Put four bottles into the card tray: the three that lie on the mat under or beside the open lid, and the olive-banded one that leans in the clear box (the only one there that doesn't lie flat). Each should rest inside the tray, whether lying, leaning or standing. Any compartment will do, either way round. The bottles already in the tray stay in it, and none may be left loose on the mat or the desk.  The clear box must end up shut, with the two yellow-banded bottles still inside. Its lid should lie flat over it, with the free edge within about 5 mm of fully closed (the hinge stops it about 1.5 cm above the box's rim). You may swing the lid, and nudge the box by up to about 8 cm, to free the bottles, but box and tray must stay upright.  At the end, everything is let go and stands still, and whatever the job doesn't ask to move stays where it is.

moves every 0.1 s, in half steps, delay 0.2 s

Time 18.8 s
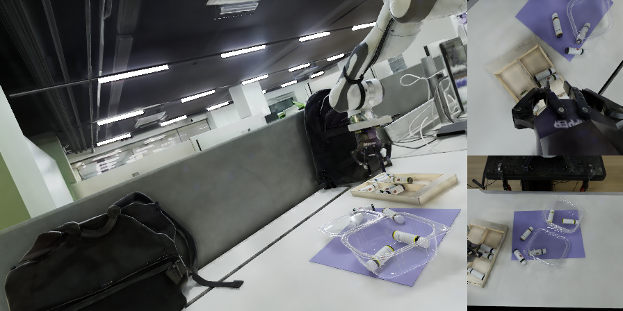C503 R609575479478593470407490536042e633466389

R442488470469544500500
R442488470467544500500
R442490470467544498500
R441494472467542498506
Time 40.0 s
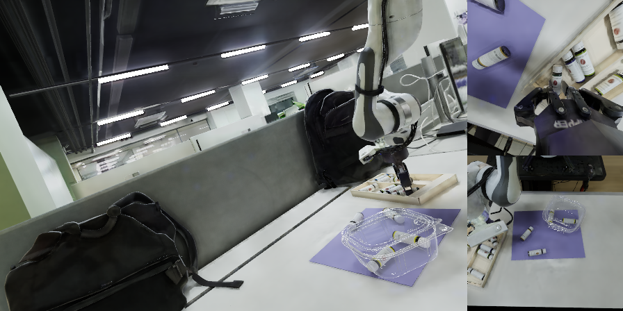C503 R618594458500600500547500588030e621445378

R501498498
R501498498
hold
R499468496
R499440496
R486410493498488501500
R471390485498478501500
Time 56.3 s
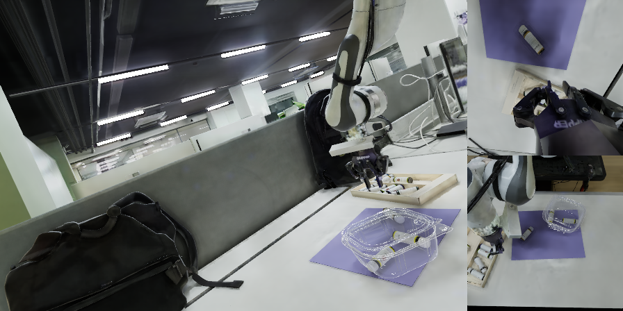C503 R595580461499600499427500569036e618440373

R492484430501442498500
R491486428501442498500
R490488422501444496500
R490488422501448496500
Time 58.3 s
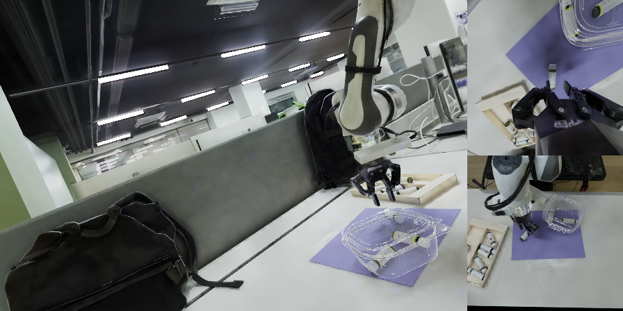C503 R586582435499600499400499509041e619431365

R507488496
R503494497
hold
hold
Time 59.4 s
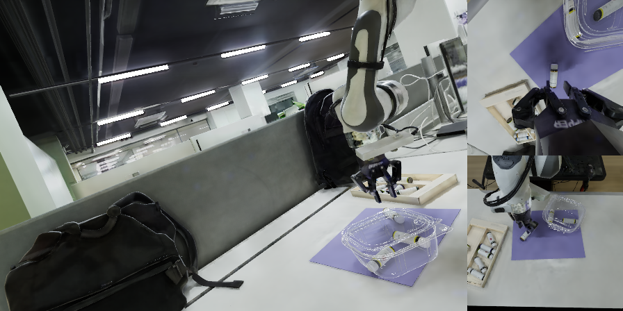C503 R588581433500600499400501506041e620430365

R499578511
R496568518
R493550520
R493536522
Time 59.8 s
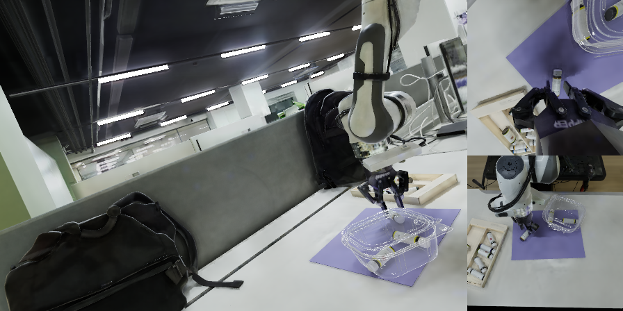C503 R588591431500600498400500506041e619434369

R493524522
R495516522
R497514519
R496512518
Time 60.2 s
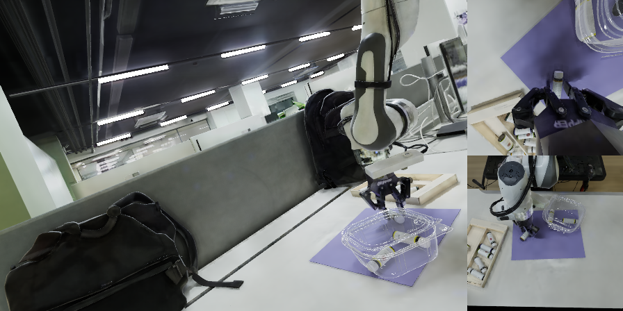C503 R588594432500600498400500506041e618437371

R496514518
R495512514
R496510509502498499460
R500506506502498499460
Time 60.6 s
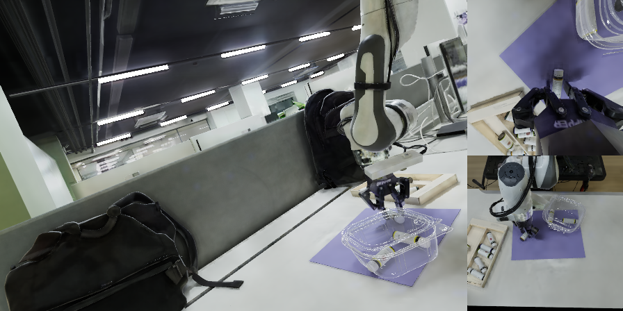C503 R588594433500600499400500506041e617438372

R501502504500500500461
R504502499499500498472
R505502497498500499477
R503502497498500499477
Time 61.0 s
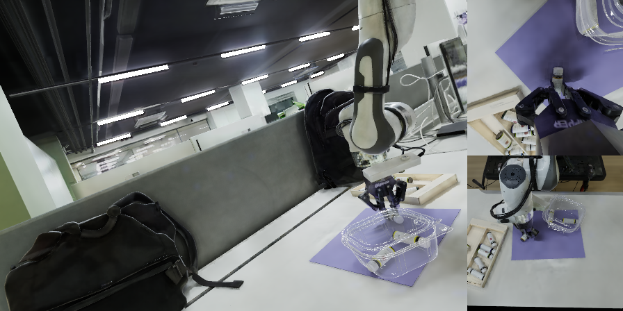C503 R587595435500600500400500506023e617439372

R503502497498500501477
R503502497
R503502497
R503502497
R503502497
R503472497
R503444497
R514408505498496501490
R520374513500492500490
R540386527501486502490
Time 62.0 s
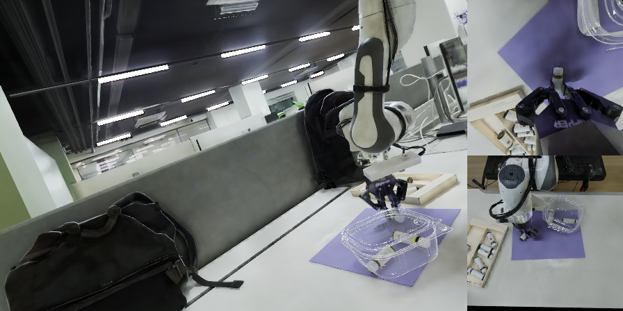C503 R589593435501600499400501506023e618437371

R559410534501482502490
R570444538501480502490
R550468524499484502490
R545482530499482504490
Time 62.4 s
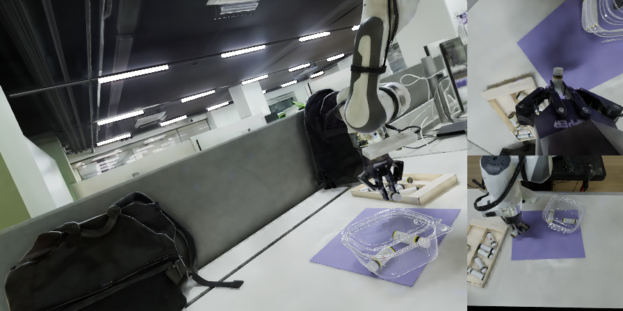C503 R597581441502600500400502500023e623432367

R543486536499480504490
R550488549499478504490
R538490542499482504490
R541492547499482504490
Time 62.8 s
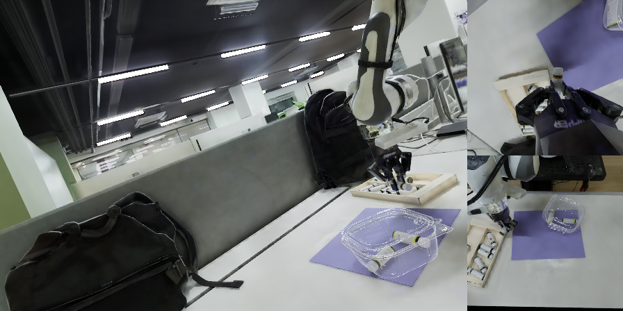C503 R608580446503600500400503492023e627432367

R544494549499482504490
R552494555499480504490
R537494546500484506490
R542496549500484506490
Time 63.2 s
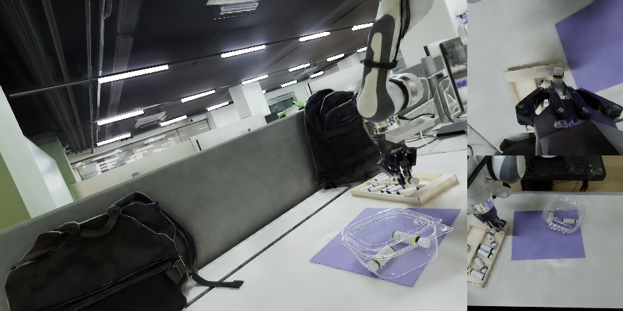C503 R617581452503600500401503485023e632434370

R543500553502484506490
R548500556501484504490
R535498549501486504490
R531500546501488504490
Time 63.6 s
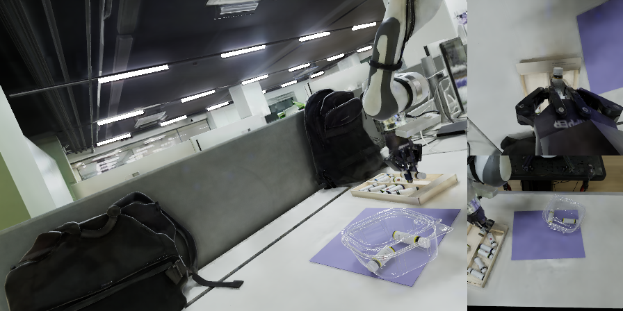C503 R626582458502600500402502479023e636437372

R525498541501490504490
R520498538501490504490
R517496535501492504490
R514494529501492504490
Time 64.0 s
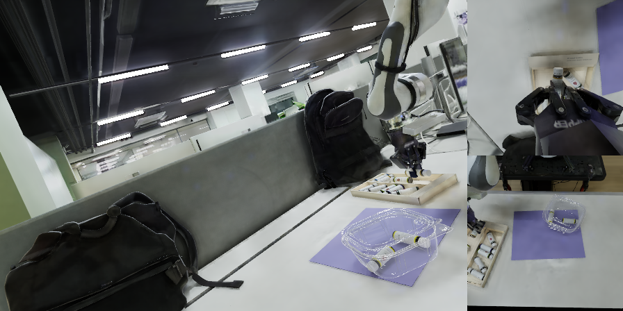C503 R634584463502600500403502475023e639441375

R509492527501492504490
R504492524501494504490
R502490522501494504490
R502490522501494504490
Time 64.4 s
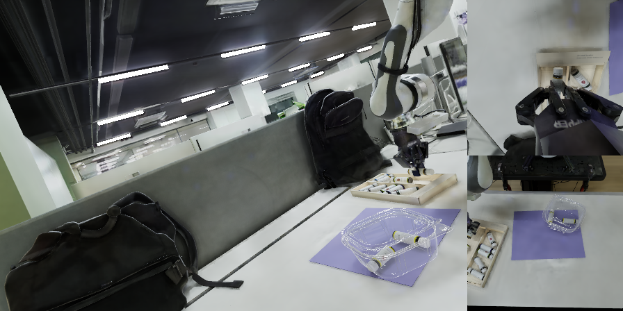C503 R638585466502600499404502473023e641444377

R502490522501494504490
R499488519501494504490
R493488514501496504490
R490486511
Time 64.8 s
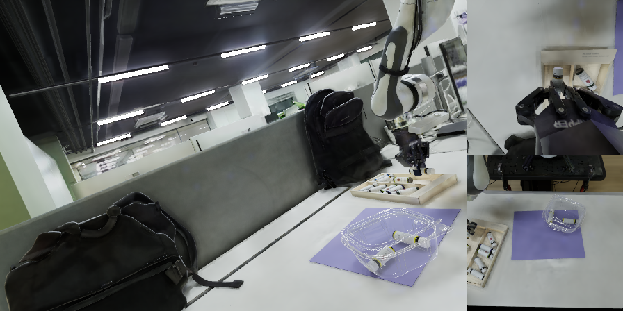C503 R640586468502600499404502472023e642445378

R488486509
R487484507
R487484507
R487486507
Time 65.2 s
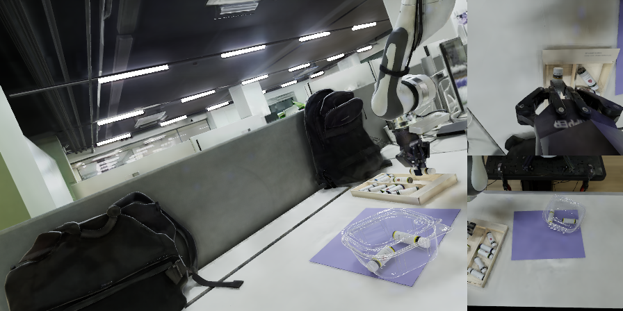C503 R640586468502600499404502472023e642446378

R488488503
R494490500
R497494497
R501494496
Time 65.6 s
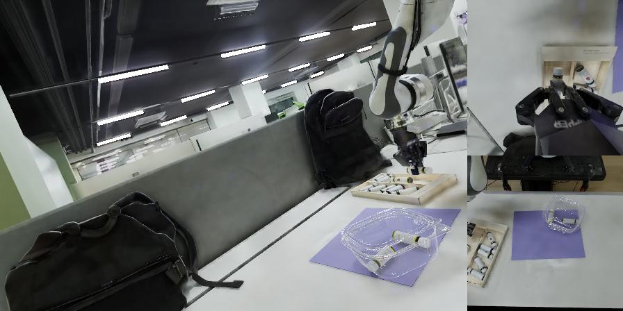C503 R638584470500600500404500471023e642446378

R501496496
R501496496
R499496496
R499498496
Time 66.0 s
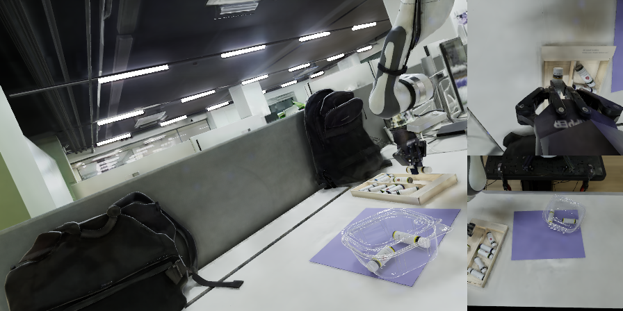C503 R639584470500600500404500471023e643446378

R499498496
R499500496
R499500496
R499500496
hold
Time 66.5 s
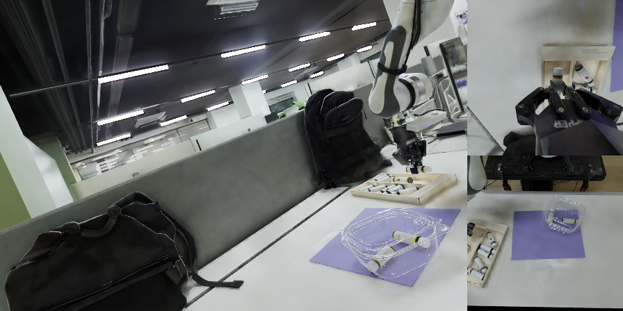C503 R639584470500600500404500471023e642445378

hold
hold
hold
hold
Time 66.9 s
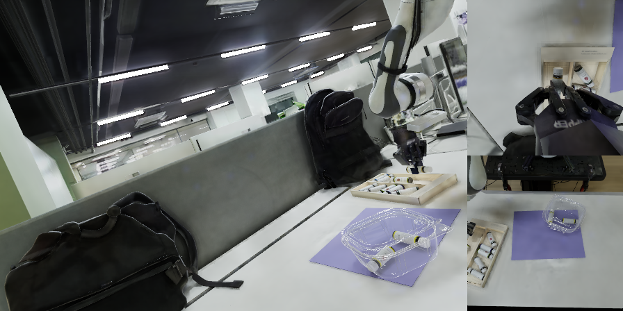C503 R638584469500600499404500471023e642445378

R504524501
R510548499500498500490
R511560501
R512568505
R509558512
R508546516
R507530521
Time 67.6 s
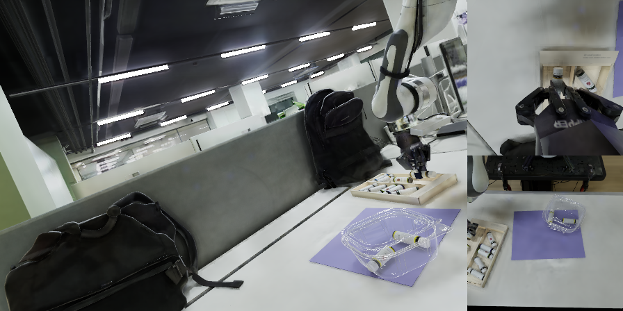C503 R639590466499600498404499471023e643447379

R508520523
R509516525503496497490
R508516523
R508516523503498497514
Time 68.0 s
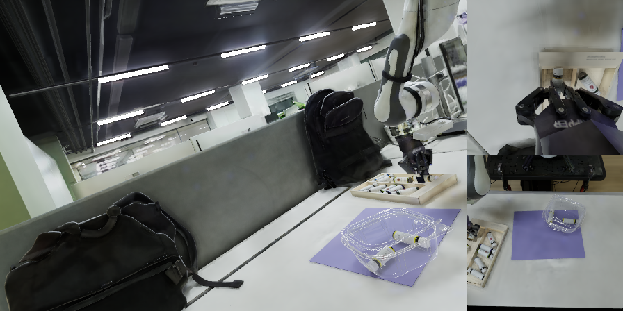C503 R639592466499600498404499471023e643449380

R507516521503498497507
R507516519503498497507
R505514513
R504510507
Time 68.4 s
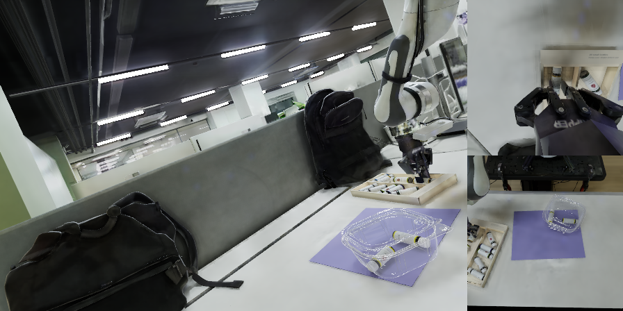C503 R639592468499600499405499470029e643450381

R501504504
hold
hold
R501496498
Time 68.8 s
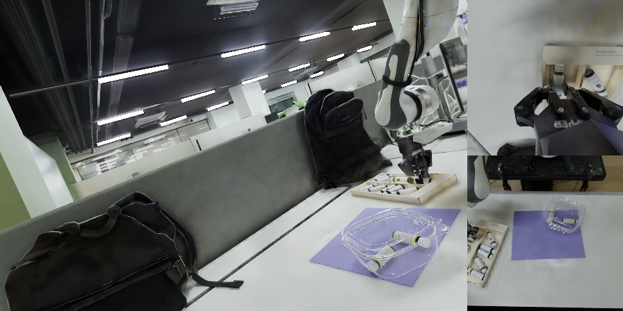C503 R640594469500600499405500469029e643452382

R501496496
R501468496
R501440496
R499400488500500500508
R498368476498500501508
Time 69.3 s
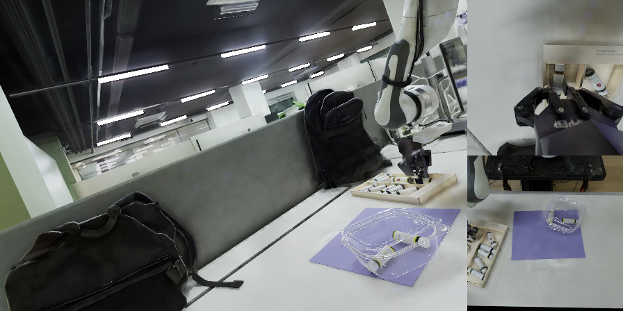C503 R640593470501600500405501469029e643450380

R492348446496500501531
R487340419495502503524
R487382419493502504540
R488384406493500506539
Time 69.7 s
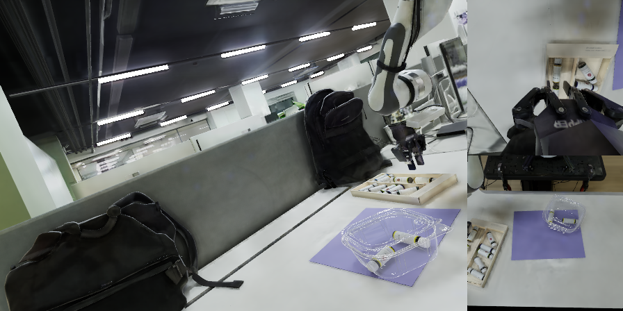C503 R640575471502600502405503469049e641441374

R486384398495500505529
R488412414495500505520
R490440430495500505511
R491468449495500503500
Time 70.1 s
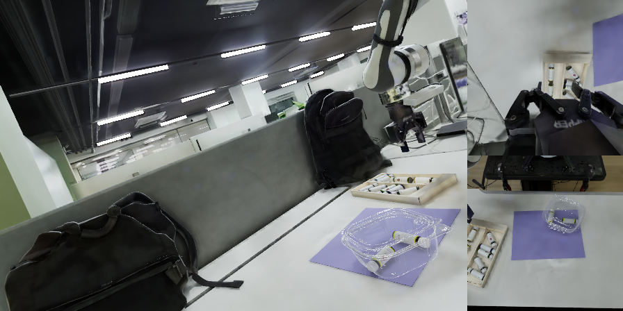C503 R640559463502600502405503470087e640430364

R490490461495500505500
R490498470495500505500
R491498473495500505500
R493494479
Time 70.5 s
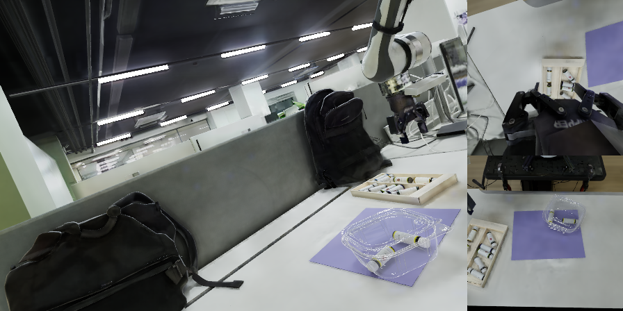C503 R639556459502600501405502470088e639425359

R496490486
R498490492
R499494496
hold
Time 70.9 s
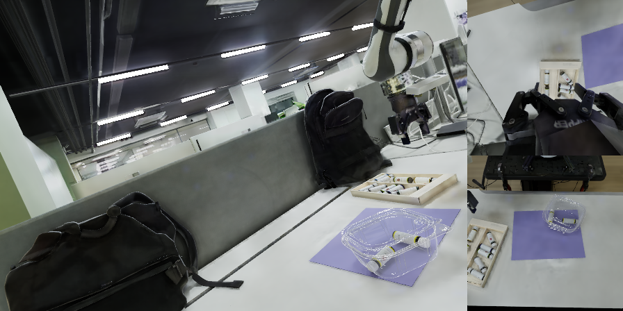C503 R639556457500600500405500470088e639425358

hold
hold
R501502504
R501502504
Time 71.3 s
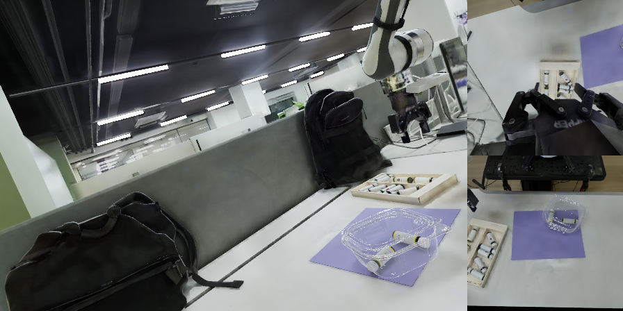C503 R639555456500600500405500470088e639424357

R499502504
R499502504
R499502504
R499502504
R499502504
R499502504
R499502504
R499502504
R501502504
R499502504
R499502504
R501502504
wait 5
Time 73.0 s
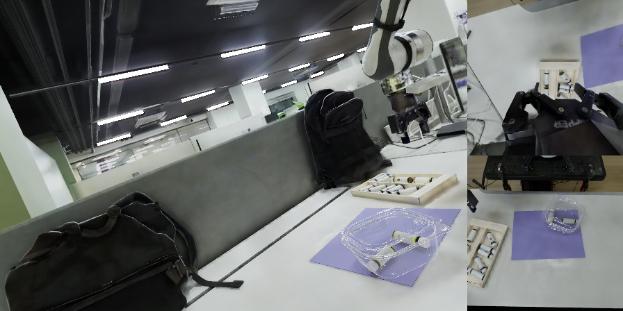C503 R639555457500600500405500470088e639424358

hold
hold
hold
hold
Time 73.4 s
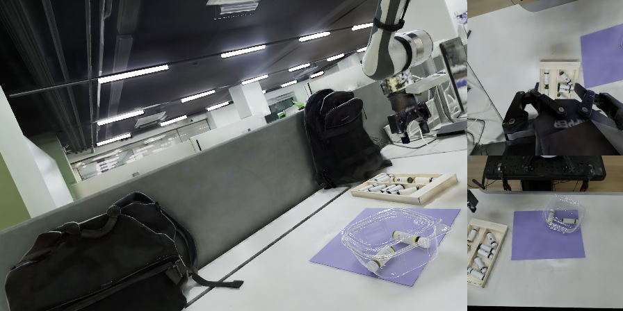C503 R639555457500600500405500470088e639424358

done
